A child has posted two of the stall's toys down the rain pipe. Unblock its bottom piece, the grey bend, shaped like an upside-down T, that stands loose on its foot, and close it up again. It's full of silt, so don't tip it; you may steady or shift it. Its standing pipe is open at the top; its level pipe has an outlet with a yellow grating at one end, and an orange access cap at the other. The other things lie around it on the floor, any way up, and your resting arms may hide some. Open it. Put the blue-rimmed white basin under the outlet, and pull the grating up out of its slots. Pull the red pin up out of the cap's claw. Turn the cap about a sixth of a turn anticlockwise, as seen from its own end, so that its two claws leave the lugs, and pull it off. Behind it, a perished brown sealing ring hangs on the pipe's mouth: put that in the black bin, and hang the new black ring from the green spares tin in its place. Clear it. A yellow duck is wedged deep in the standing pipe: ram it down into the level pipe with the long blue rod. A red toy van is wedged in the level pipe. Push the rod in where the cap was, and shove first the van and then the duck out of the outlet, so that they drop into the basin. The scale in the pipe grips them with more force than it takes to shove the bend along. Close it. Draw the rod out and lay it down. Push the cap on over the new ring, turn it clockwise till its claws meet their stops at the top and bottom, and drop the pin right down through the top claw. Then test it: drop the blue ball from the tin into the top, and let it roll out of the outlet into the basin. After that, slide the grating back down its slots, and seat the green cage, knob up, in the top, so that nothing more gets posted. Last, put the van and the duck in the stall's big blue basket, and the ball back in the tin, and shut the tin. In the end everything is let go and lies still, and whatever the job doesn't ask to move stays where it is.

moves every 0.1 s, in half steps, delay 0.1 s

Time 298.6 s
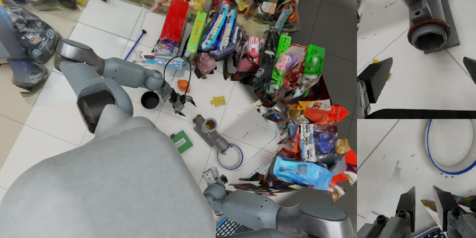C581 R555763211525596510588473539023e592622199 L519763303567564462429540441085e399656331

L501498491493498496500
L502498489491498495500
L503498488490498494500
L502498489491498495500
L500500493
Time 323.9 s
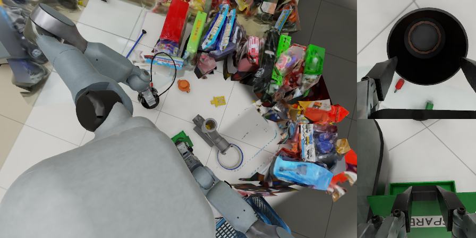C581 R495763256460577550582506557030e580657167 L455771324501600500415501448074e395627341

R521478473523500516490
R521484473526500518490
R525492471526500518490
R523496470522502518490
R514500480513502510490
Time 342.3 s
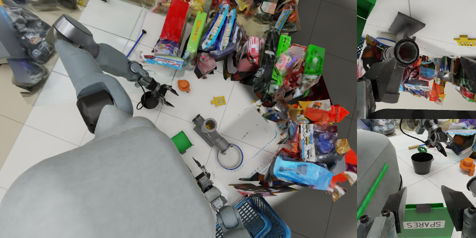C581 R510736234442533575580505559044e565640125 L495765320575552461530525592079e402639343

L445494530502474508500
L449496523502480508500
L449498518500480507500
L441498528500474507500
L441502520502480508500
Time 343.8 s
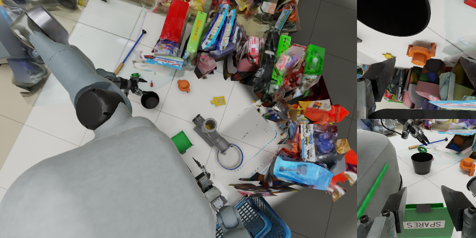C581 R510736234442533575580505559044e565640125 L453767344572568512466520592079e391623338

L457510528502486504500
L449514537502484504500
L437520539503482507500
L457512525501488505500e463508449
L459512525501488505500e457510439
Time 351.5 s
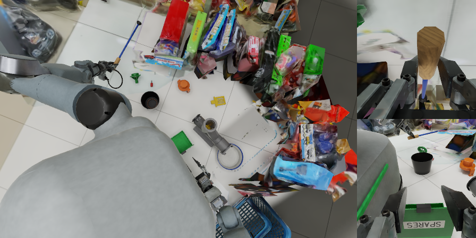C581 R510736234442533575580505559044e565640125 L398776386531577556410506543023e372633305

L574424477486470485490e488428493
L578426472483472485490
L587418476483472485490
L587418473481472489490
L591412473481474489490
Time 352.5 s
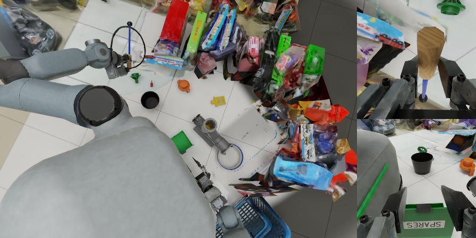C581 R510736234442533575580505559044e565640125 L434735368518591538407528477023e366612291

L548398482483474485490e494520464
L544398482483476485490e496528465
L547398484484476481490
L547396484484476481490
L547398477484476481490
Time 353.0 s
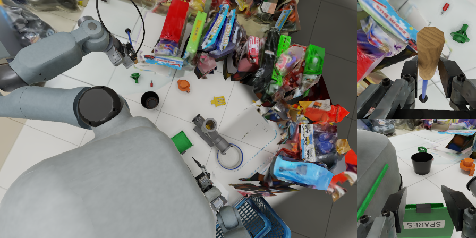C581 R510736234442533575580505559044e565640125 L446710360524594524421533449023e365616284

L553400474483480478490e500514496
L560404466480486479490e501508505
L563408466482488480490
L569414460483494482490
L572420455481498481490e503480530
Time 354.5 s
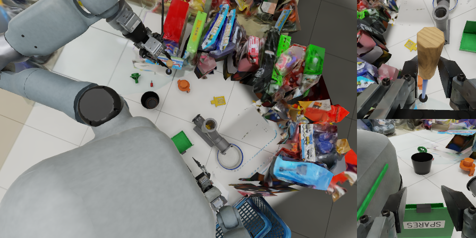C581 R510736234442533575580505559044e565640125 L494659324557579476438522425023e370614306

L553470459487510494490
L534480474493506496490
L535482472493508496490
L546478462488510497490
L553476455486512496490
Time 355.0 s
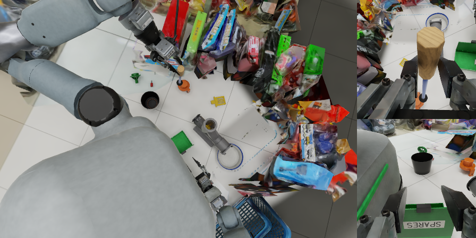C581 R510736234442533575580505559044e565640125 L504653315557573463433517428023e376615318

L535482472492506498490
L535486470491506499490
L545482460489510498490
L552482452489514498490
L535488470491508499490
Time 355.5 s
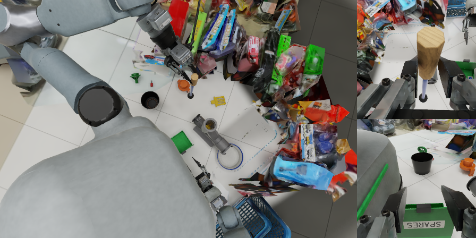C581 R510736234442533575580505559044e565640125 L515648304555568451427511433023e386615332

L535492470493508500490
L545492460492510502490
L553492448492514502490
L536494468495508501490
L534498467496508502490
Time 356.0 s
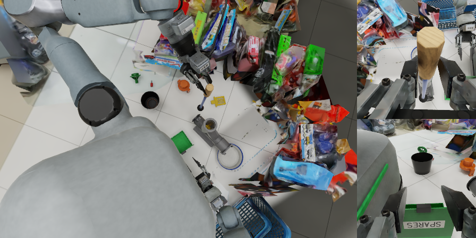C581 R510736234442533575580505559044e565640125 L526645294550564442421506439023e400615346

L543500460495510504490
L543502456495512504490
L537502466496508502490
L528502473496506502490
L522502478498504503490
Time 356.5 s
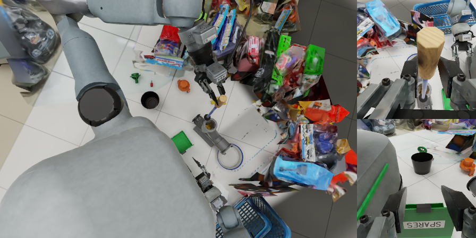C581 R510736234442533575580505559044e565640125 L535645285544563436416503445023e415615355

L519502484499504502490
L517502484
L513502487499502502490e523486509
L509502489501504503490e521482508
L512502491
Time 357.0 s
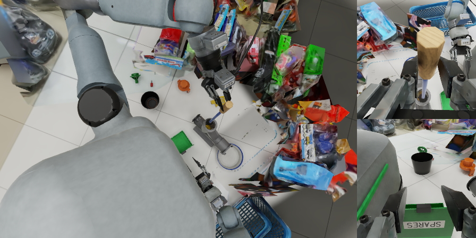C581 R510736234442533575580505559044e565640125 L539646280540563434415500448023e423614358

L512500491499502502490
L510500492
L505502496
hold
hold
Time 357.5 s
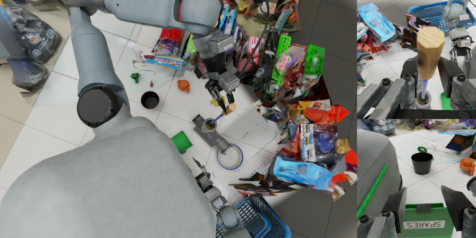C581 R510736234442533575580505559044e565640125 L541646279539564434414500449023e427613359

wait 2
L501510498
L502520497501502498490
L500526496
L498526496
L499528497
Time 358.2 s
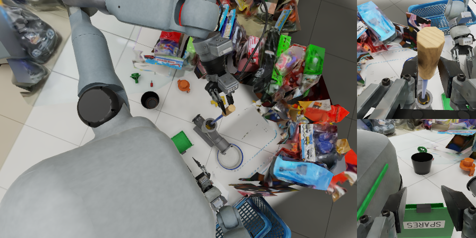C581 R510736234442533575580505559044e565640125 L541649278539564434414501450023e427613359

L498530499
L498538499
L498544499
L497552498e494496499
L497560498e496494500
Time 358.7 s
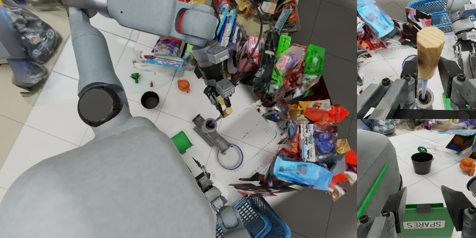C581 R510736234442533575580505559044e565640125 L542659278539564434414501450023e426615359

L496560500
L496556500
L498550499
L498546499
L500542500
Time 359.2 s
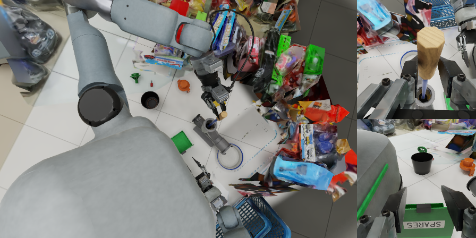C581 R510736234442533575580505559044e565640125 L541673278539564434414501450023e426615359

L500540500
L500524500
L500518500
L501522503e506490501
L499524502e506488501
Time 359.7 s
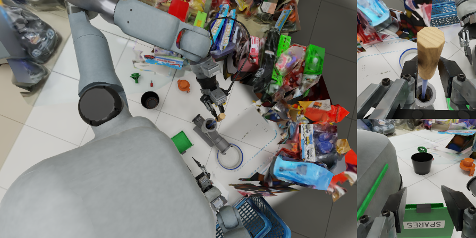C581 R510736234442533575580505559044e565640125 L541679278539563433414501450023e427616359

L498516503
L501512503
L502514501
L502514501
L502514501
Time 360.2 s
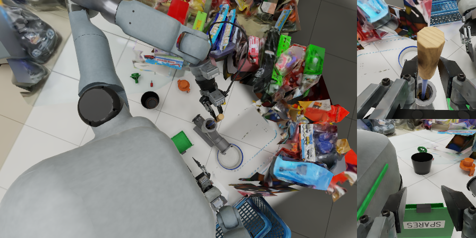C581 R510736234442533575580505559044e565640125 L541684278539564434414500450023e428615360

L502512501
L500506500
hold
hold
hold
R517510506494500491540 L502470501
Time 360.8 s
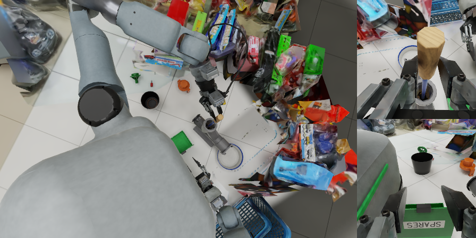C581 R510736234442533575580505559044e565639125 L541685278539564433414500450023e428615360

R536520510490500482540 L502440501
R530508511495500485535 L502448501
R534510513493502484517 L501444498
R545520515489502479507 L500436500
R547514519491502480500 L502434501
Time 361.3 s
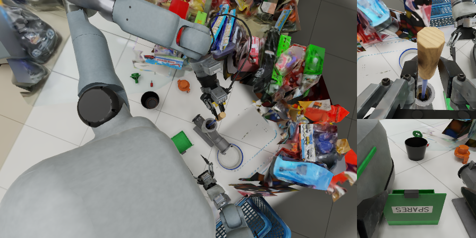C581 R517741235448546572581500559089e565637125 L541674279539564433414500450023e427613359

R546514516492502479500 L500434500
R549520516488500477500 L500428500
R545516515489500479500 L502434501
R544514520492500479500 L502434501
R547518519490502478500 L499428502
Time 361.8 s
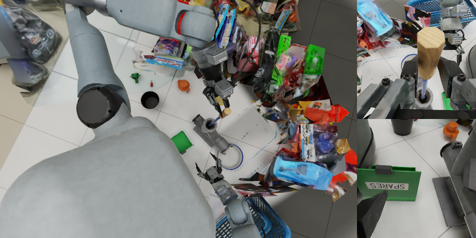C581 R530746238459563566580491559090e566636126 L541658278539564433414500450023e425611359

R544514520491502480500 L502434504
R546516521490500478500 L493446524491494499490
R553522520488500474500e506516513 L480450541484488500490e441506478
R541512518491500480500e502516508 L484464542488488500490e447506480
R535512516491502483500 L479484546486488501490
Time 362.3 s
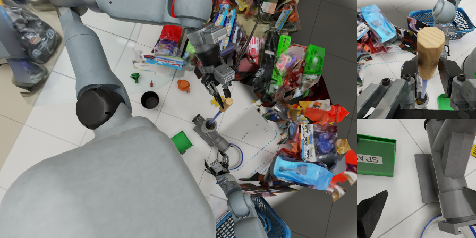C581 R542752241473576560578481559090e568638128 L539645282541560431416497446023e420611357

R542522516487502478500 L470494557477484503490
R540518519491500480500 L473498556479482504490
R543514521491500480500 L472498553480484502490
R551520517487502476500 L468498558477484500490
R545518515489500479500 L473500556480484502490
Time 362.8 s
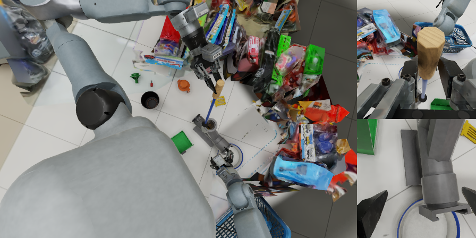C581 R553757245490586550575473561090e571642134 L532642297550548428424486437023e404616349

R536516514491500483500 L470506554479482504490
R540518510490502482500 L466510557476480504490
R529514510494500487500 L470512550481484505490
R515506507497500493500 L470516545480484502490
R505504499 L465520551477480503490
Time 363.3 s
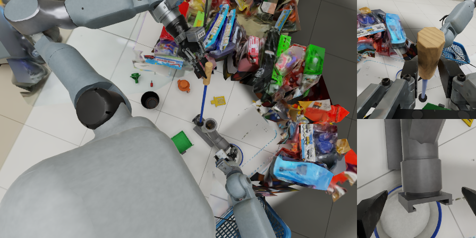C581 R562760248503590544571467563090e574645140 L525643310560536429434472430023e392621339

L469522544481484505490
L472524539481484505490
L467532543475482506490
L472532539481484505490
L474538536482484506490
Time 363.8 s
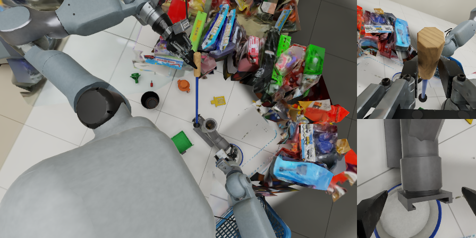C581 R562760248503590543571467563090e574646141 L517649322570526433447456428023e385622331

L469544535477482507490
L472542530480486509490
L476546525480486509490
L473552526479484508490
L471556525480486509490
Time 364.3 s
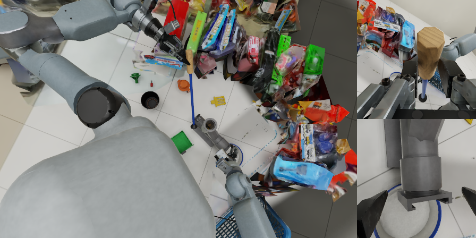C581 R562760248503590543571467563090e575646141 L512658329576520438457443430023e382621327

L476556521482486510490
L474560517480486509490
L471566517479486511490
L466566517481484512490
L466564514482484510490
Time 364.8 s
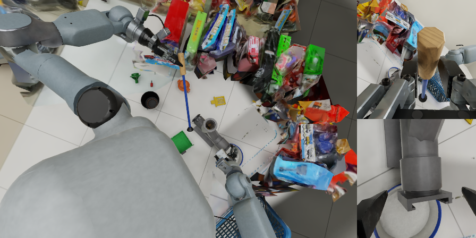C581 R562760248503590543571467563090e575646141 L505675335583516446473427437023e381620326

L462564512482484510490
L474542508489490507490
L472538511487490506490
L464544518485484505490
L452556518483482509490
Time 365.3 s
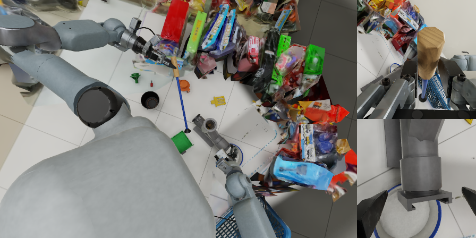C581 R562760248503590543571467563090e575646141 L497687339588515454486418445023e380620325

L450552521483480509490
L451548527483478509490
L455542524484480507490
L455542524484480507490
L455544529484478507490
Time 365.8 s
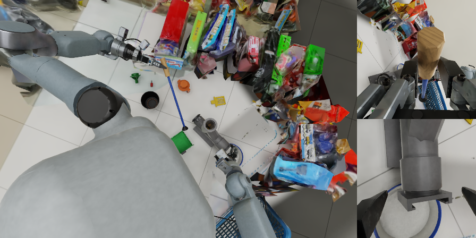C581 R562760248503590543571467563090e575646141 L486700345593516468501410456023e378621322

L458542526486480508490
L461544526486482508490e490524478
L461548530483480509490e491530476
L465546528484480507490
L467548524484482507490
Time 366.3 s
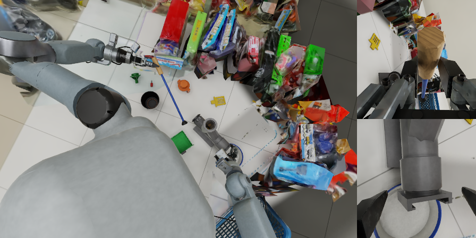C581 R562760248503590543571467563090e575646141 L475712353597520483514406469023e376626317

L467554524481480507490
L470552522483482509490
L473556518483484509490
L474560519480484509490
L475558518481484507490
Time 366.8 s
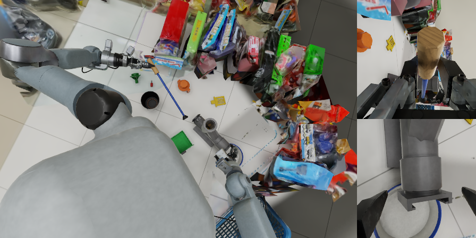C581 R562760248503590543571467563090e575646141 L468725359597525495524404487023e376632316

L479560515481486507490
L482566515479486508490e517528515
L485566514480486509490e519526519
L485570510480488509490
L489570510479488508490
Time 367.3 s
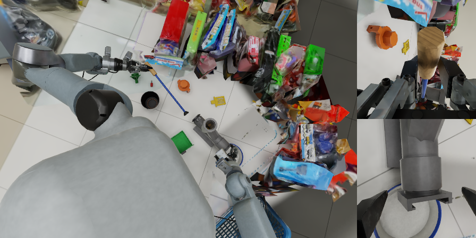C581 R562760248503590543571467563090e575646141 L462742363595533502532406507023e379639317

L490570513480488509490e523536516
L499566509480490509490e528530524
L507564500480494509490
L510552499484496507490
L509540501488496504490
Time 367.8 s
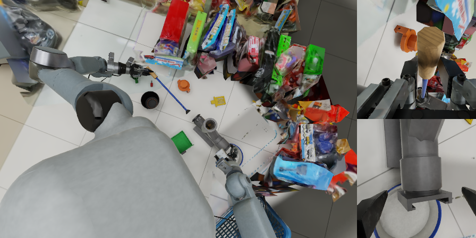C581 R562760248503590543571467563090e575646141 L461760365591541503539412527023e384648320

L505522503495496501490e521506524
L510510495e517492529
L514508480496502502490
L517506480
L517502484
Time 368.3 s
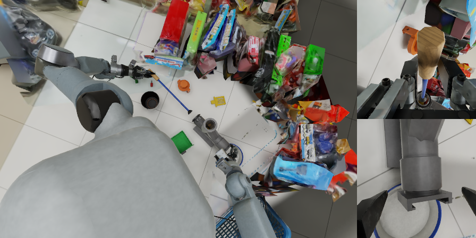C581 R562760248503590543571467563090e575646141 L463765364590543504540414532023e388650323

L514502488e509494517
L515502486e511492521
L515502483
L514500488
L510498495
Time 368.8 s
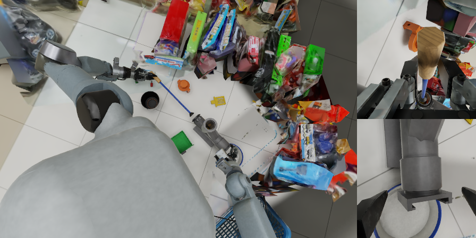C581 R562760248503590543571467563090e575646141 L466766361590543503540414532023e389649325

L505498499e505498508
L503498499e505498508
L504498498
L504498500
L504496500
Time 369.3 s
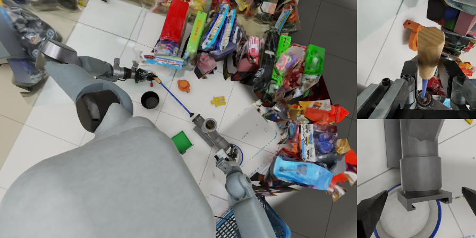C581 R562760248503590543571467563090e575646141 L466766360590543503540414532023e389648326

L504496500
L504498500
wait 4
R500522512
R499542521
R497534512
R499530509
R499532513
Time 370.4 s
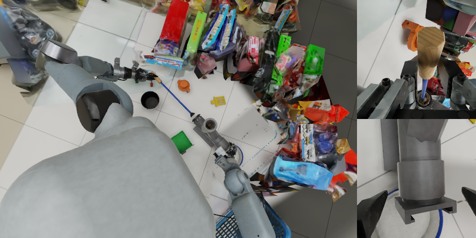C581 R563766251504590543570467563090e575650145 L467766361590543503540414532023e389648326

R498532515
R499520506
R500516504
R499516506
R498516508
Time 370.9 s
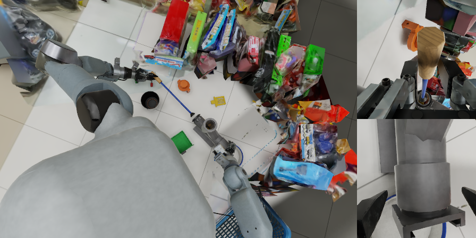C581 R563771253504590543570467563090e575653149 L467766361590543503540414532023e389648326

R499514506
R499514506
R500514507
R499512506
R498506503
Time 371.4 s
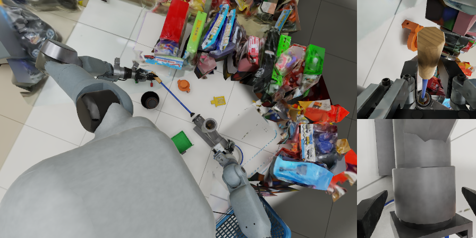C581 R563775255504590543570467563090e575656151 L467766361590543503540414532023e389648326

hold
hold
hold
R499500502499500502460
R499500502499500502460
R502500501500500500460
